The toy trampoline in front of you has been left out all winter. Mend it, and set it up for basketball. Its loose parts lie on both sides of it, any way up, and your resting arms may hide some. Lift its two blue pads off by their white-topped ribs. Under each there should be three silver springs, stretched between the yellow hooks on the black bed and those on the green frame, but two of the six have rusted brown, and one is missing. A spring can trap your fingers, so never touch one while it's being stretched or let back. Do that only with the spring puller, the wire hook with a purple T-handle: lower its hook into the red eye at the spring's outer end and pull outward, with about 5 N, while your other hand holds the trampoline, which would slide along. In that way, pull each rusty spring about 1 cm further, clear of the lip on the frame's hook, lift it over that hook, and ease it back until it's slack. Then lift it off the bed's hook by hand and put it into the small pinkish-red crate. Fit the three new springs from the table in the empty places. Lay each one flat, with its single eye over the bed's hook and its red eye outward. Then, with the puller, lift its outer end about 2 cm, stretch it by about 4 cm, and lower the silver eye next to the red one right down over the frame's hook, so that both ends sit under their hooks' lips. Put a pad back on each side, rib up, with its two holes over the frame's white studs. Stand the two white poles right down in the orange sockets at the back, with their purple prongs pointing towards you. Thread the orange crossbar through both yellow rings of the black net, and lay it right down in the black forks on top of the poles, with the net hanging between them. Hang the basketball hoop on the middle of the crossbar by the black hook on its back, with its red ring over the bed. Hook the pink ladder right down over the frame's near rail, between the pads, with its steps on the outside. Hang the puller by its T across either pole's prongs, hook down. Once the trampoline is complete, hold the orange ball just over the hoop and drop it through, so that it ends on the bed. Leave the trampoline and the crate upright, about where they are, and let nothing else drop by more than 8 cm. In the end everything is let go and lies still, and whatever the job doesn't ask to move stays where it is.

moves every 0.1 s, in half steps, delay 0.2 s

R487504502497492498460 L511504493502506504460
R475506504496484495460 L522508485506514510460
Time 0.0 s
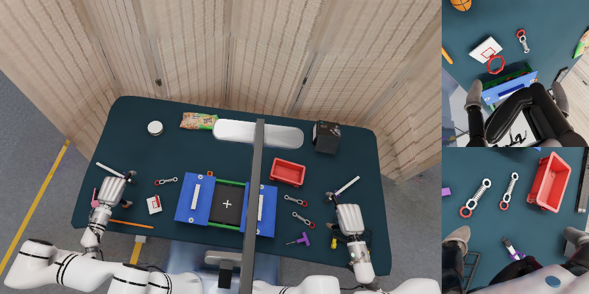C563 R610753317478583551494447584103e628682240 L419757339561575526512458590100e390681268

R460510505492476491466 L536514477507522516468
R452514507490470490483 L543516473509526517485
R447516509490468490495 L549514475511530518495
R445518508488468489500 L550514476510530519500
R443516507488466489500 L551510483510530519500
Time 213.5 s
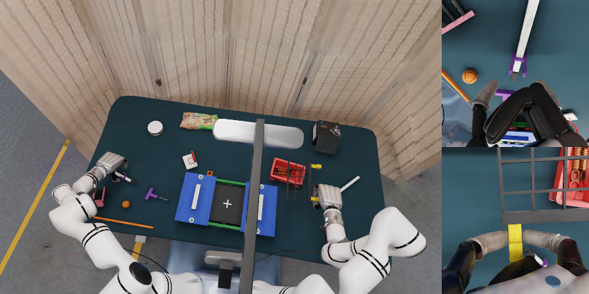C563 R598762332490599513511488599013e613664278 L397782365538590480530508595057e408685299

R452494532499470497492
R457492527499476497492
R458494525498476496492
R448496531498470496492
R457494524499476497492
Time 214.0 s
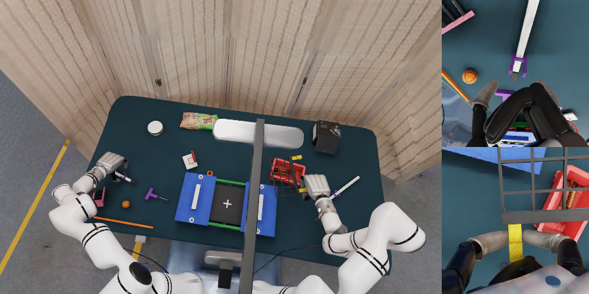C563 R587760340490599510487489598013e610660281 L397782365538590480530508595057e408685299

R455498523499474497492
R445498529498468496492
R456498521499476497492
R454502516498474496492
R444506519496466495492
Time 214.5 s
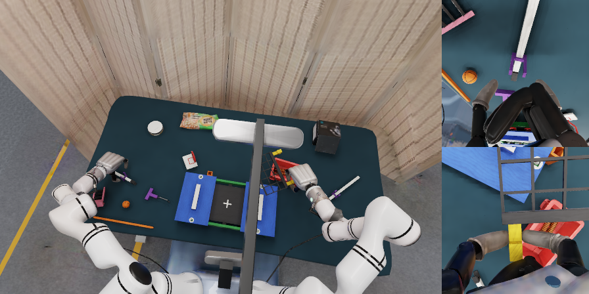C563 R576759347490599508466489594013e606658283 L397782365538590480530508595057e408685299

R455500514499476497492
R460506510498476496492
R450510511496468495492
R436510512497460494492
R437514506497458494492
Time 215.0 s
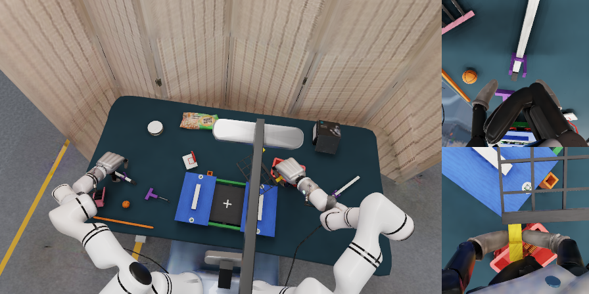C563 R564759351490599503445492583013e603658287 L397782365538590480530508595057e408685299

R444518498497458494492
R447520496497458494492
R451524489497458494492
R452524484498458496492
R454526476495460497492
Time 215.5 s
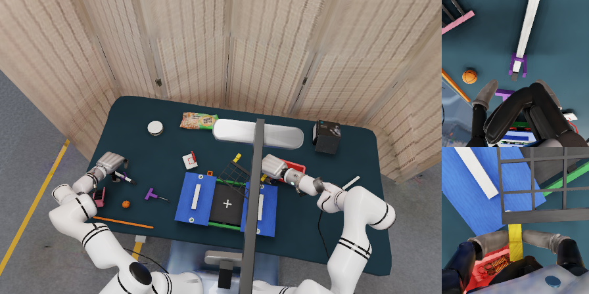C563 R548763351493600496417497556013e595663294 L397782365538590480530508595057e408685299

R460526473496462495492
R474518481499474497492
R482518483498480499492
R484518484496482500492
R482516483497480498492
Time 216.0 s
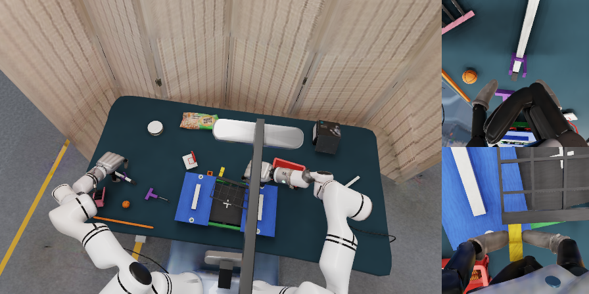C563 R540768347496600492407499536013e588669299 L397782365538590480530508595057e408685299

R486512485498484499492
R492510491498490499492
R494510490498492499492
R492508491498490499492
R491510488498490499492
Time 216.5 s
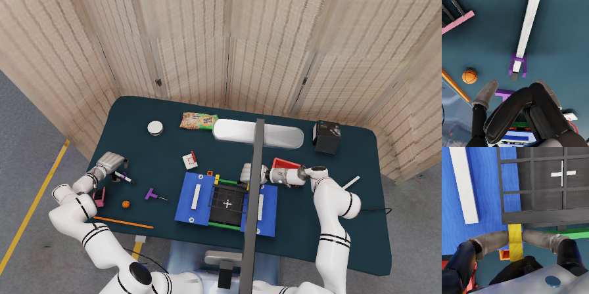C563 R536770344497599490403500523013e584674301 L397782365538590480530508595057e408685299

R492510491500490500492
R494508490498492499492
R498506495
R502504497
hold
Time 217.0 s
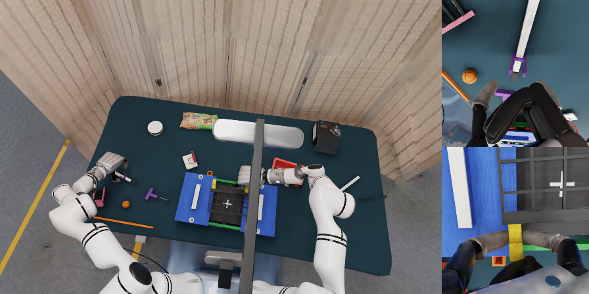C563 R535772343498599489402500517013e582676301 L397782365538590480530508595057e408685299

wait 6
R501510503
R501520503500504500492
R500526500500506500492
R499524502499506502492
R498518503499506502492
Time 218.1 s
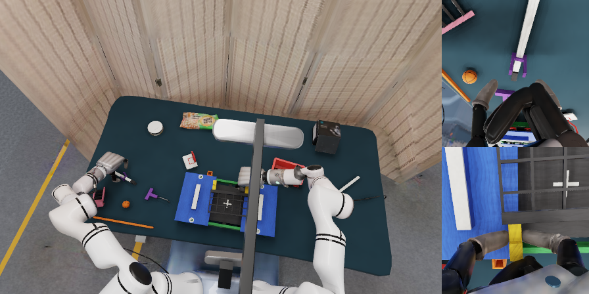C563 R535775343499599489402501519013e582679301 L397782365538590480530508595057e408685299

R498512503
R496510502
R498514503
R499514502500504500492
R498510499
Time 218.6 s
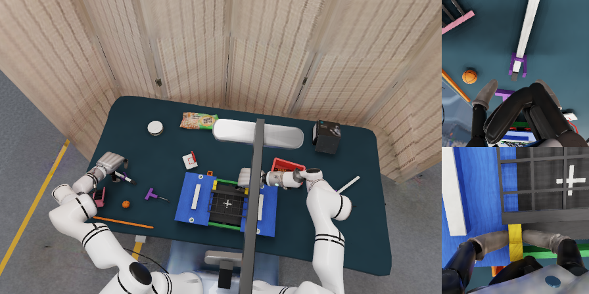C563 R535779343498599489402500521013e583682301 L397782365538590480530508595057e408685299

R497506501
R498502503
hold
hold
hold
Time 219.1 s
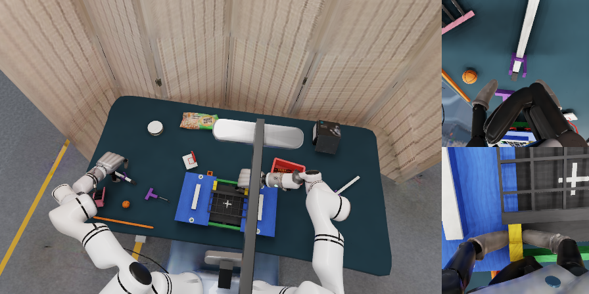C563 R535780343498599489403500523013e582683301 L397782365538590480530508595057e408686299

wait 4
R500500500500500500514 L500510500
R500498500500500500509 L500518500
R499496502500500500516 L500526496
R501492503500500500512 L498530495
R502478504500500500508 L494526485
R501466503 L491520479
R501460503 L489510475
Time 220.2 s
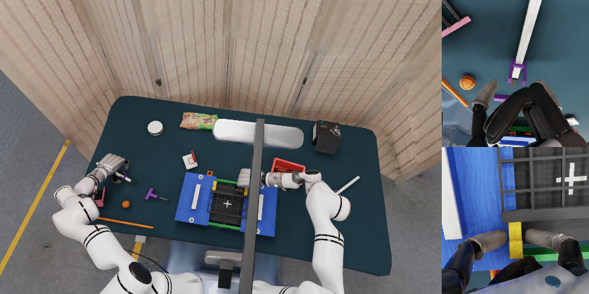C563 R535778343498599489403500523021e583680301 L396787363537591480530509595057e408690297

R502460504 L489506475
R504470500500504500475 L488504473
R502478497499510502475 L485500473
R496484491497520505500 L485500473
R494484490498528508500 L483502472
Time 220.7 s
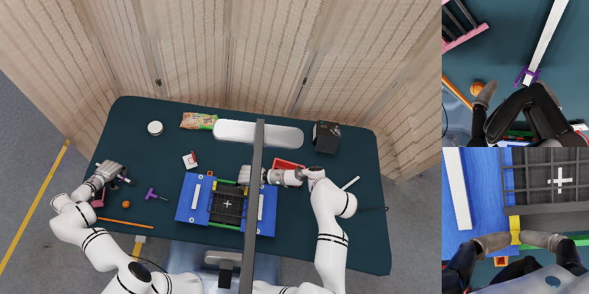C563 R535771342496599488403500525000e585673300 L394789357537590480530509595057e406692295

R495490488497534510500 L485502473
R496494491494538510500 L486500472
R494496494493540512500 L489490478
R494498499493538512500 L491482483
R494498503491538511500 L494476494
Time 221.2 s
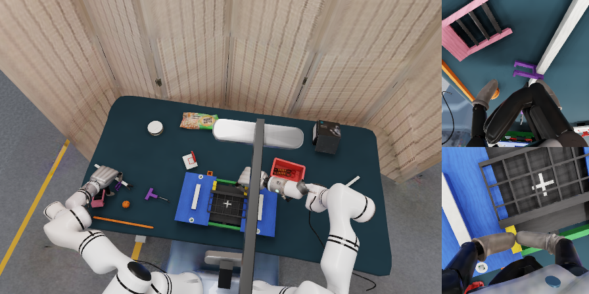C563 R532769340485598489414493551000e592669297 L390789351538590480530509595057e403690292

R493498508490538510500 L498474499
R493498512490540510500 L500484500
R493500517490538510500e505512498 L500494500
R490502517490538510500
R491502520491538508500
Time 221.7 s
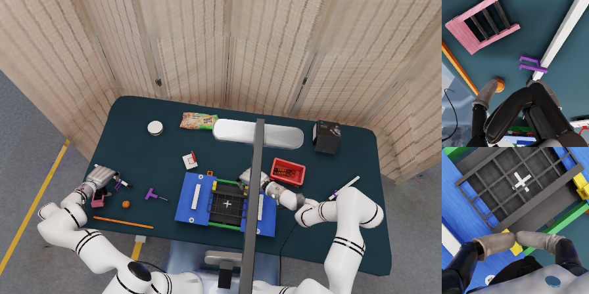C563 R531769342473596489436491577000e595671295 L390784350538590480530508595057e403686292

R489500519489538507500
R491500520489538507500
R493502517490538506500
R493504512489536503500
R494502506490536501500
